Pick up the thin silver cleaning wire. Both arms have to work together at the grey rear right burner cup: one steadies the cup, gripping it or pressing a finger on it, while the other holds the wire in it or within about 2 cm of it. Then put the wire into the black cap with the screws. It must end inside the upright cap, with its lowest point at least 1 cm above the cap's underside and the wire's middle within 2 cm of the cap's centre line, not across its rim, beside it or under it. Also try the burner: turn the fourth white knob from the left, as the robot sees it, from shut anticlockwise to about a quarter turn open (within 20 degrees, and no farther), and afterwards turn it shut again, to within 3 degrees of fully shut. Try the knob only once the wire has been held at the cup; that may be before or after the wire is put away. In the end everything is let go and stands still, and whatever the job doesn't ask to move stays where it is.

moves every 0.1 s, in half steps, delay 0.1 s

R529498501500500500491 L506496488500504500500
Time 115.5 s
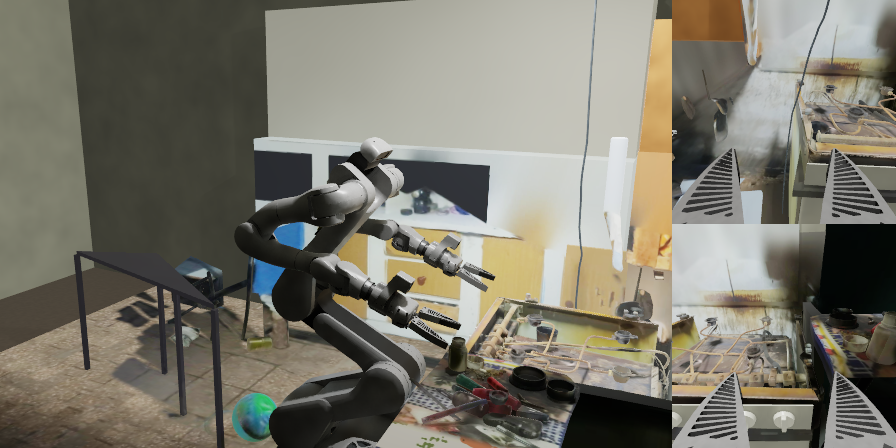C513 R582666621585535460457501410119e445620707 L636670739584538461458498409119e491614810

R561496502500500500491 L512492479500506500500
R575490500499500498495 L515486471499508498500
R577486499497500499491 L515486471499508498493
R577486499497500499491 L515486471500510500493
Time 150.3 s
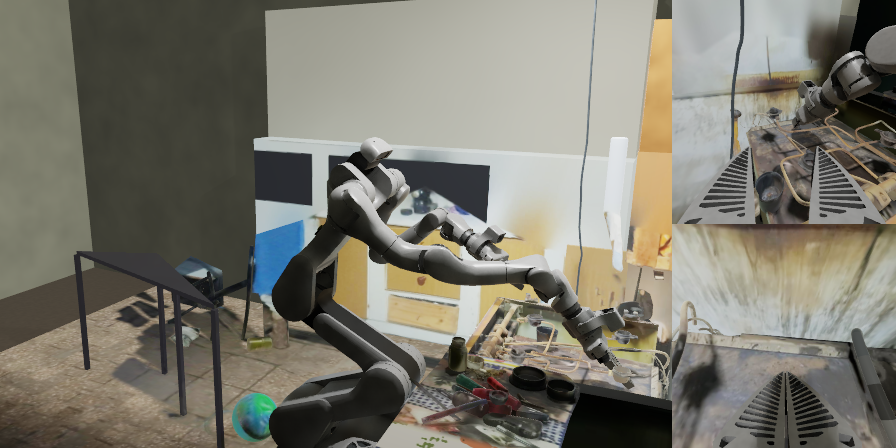C513 R705704624561576477464500407000e575623661 L656656698560537429424499435079e549651812

R513498489497494495500
R512496497498494496500
R510502497
R512502497501498497500
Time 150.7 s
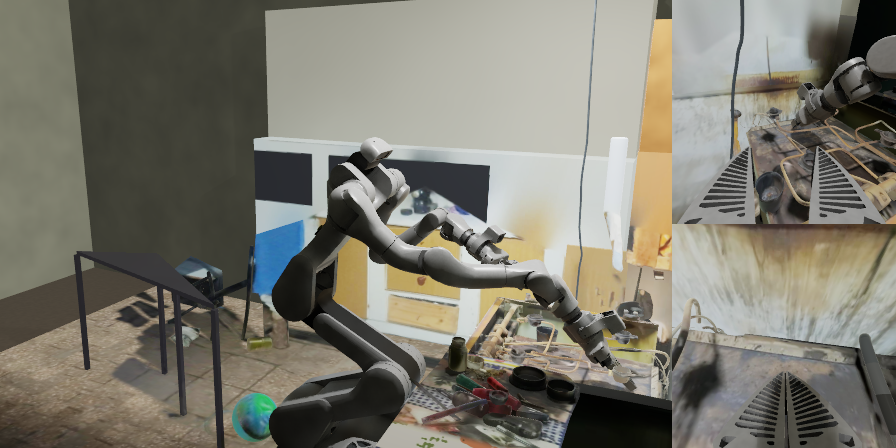C513 R706706624563574479469500405000e574625658 L656656698560537429424499435079e549651812

R513500498500498496500
R509498500
R504498500
hold
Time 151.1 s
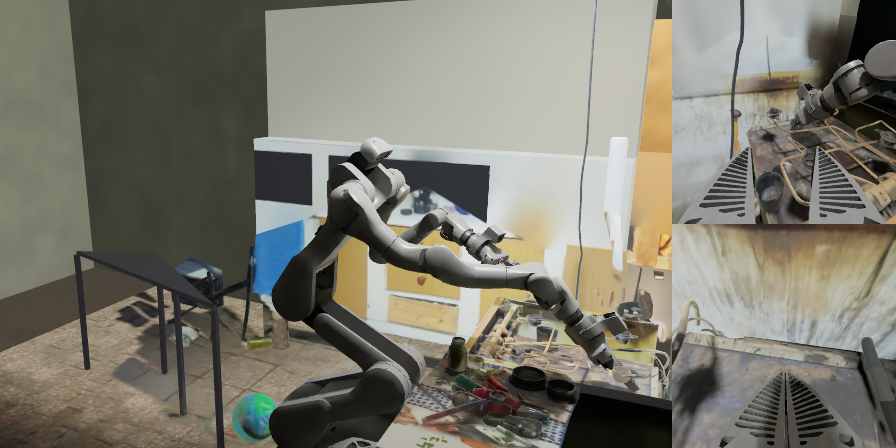C513 R708706623565573479469500405000e574624658 L656656698560537429424499435079e549651812

hold
R503500501500498500520
R502500499500498500520
R504496498500500500515
hold
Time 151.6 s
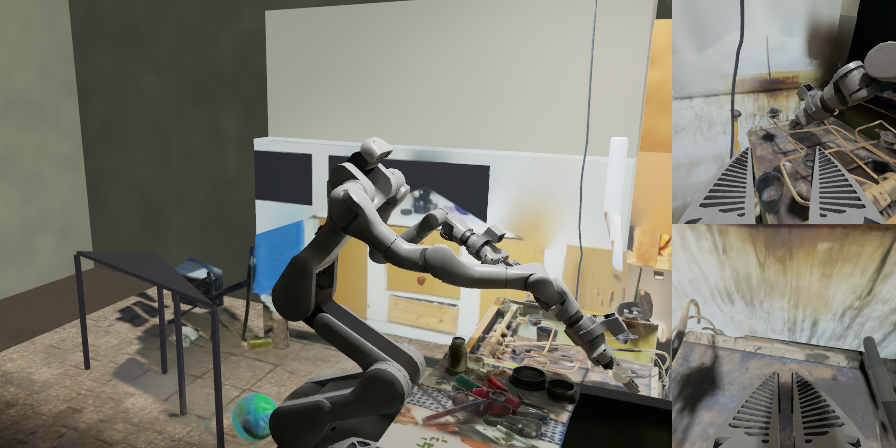C513 R708706623565573480470500405017e574623658 L656656698560537429424499435079e549651812

hold
hold
hold
R496494500
R492490502
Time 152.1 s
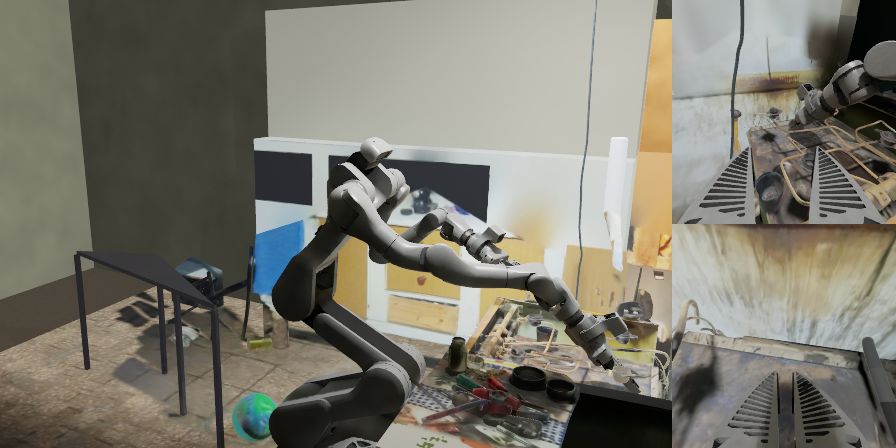C513 R709705623565573480470500405018e575623658 L656656698560537429424499435079e549651812

R487502500
R489508501
R493508499
R496506500
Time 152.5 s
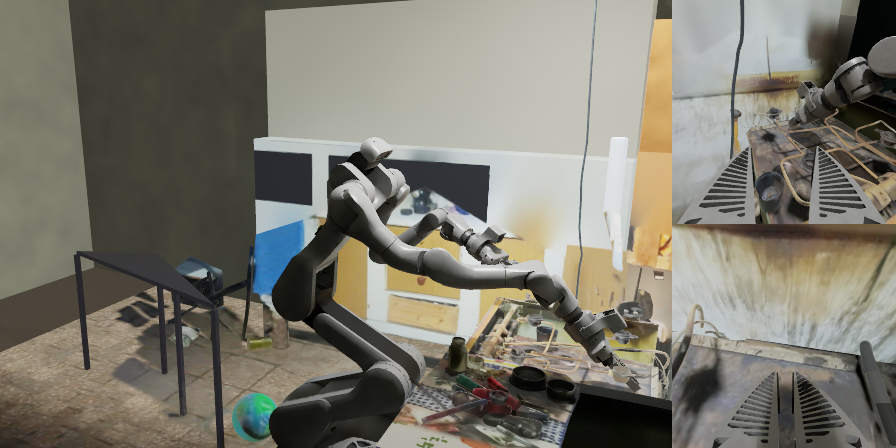C513 R708704623565573480470500404018e573626658 L656656698560537429424499435079e549651812

R496506500
R496506500
R496504500
hold
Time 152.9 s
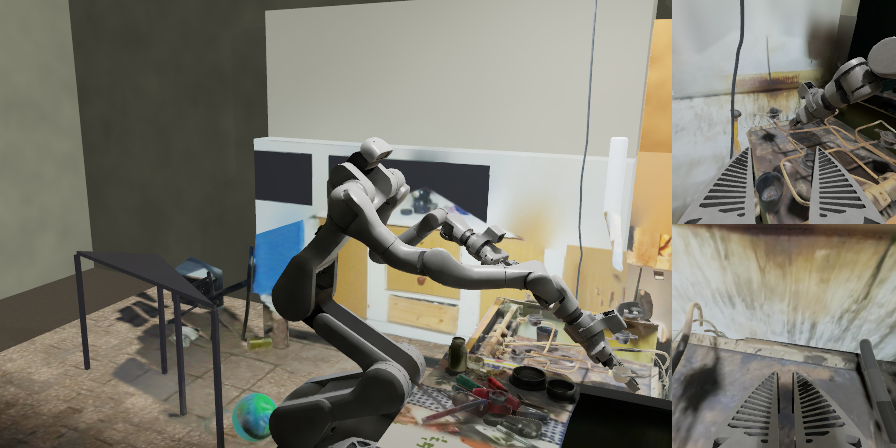C513 R708704623565573480470500405018e573626658 L656656698560537429424499435079e549651812

hold
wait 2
R498502496500508500500
R496502491501516502500
R499500498500512500500
